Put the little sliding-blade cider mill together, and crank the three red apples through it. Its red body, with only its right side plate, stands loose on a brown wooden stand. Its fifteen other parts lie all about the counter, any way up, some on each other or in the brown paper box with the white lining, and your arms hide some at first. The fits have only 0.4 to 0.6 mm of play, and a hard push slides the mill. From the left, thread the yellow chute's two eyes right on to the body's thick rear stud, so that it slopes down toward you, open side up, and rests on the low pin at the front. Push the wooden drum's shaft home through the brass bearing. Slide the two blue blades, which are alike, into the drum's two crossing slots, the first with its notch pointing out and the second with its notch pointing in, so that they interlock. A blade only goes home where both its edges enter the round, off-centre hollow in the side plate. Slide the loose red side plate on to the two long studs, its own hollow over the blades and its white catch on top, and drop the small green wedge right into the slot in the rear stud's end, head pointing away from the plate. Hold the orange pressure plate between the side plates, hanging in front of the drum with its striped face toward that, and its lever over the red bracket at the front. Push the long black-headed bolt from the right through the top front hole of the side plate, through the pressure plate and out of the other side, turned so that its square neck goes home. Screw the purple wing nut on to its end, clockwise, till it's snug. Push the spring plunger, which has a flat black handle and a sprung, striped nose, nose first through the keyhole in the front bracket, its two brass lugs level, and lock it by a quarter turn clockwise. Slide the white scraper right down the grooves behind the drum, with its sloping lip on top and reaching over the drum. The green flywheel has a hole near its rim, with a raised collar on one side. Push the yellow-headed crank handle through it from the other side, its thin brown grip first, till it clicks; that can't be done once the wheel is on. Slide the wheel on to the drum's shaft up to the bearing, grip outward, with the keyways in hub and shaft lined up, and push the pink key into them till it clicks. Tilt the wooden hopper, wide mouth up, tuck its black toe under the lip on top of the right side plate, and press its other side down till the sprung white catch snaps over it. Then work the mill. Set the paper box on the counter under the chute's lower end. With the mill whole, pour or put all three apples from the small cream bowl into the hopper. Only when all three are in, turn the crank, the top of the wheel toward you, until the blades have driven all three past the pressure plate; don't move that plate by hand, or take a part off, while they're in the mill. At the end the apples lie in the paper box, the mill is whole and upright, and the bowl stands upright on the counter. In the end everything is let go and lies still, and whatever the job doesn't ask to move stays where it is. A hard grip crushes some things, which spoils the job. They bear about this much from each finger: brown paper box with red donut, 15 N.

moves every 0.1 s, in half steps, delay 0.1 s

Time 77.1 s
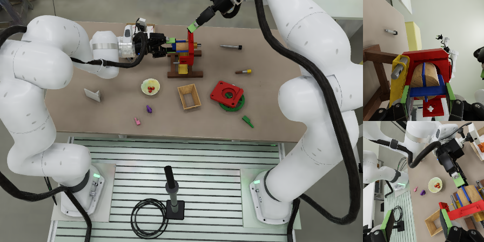C567 R505692418426558467519565573076e583638325 L493732433600499503499400499060e398647352

L492500500
L492500500
L492500500
L492500500
L494500500
hold
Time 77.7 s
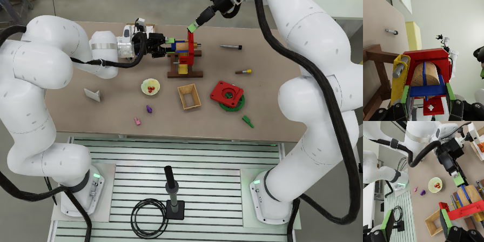C567 R505692418426558467519565573076e583638325 L492732433600499503499400499060e398647352

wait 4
L502500500
L504500500
L514500501
L520500501
L520500503
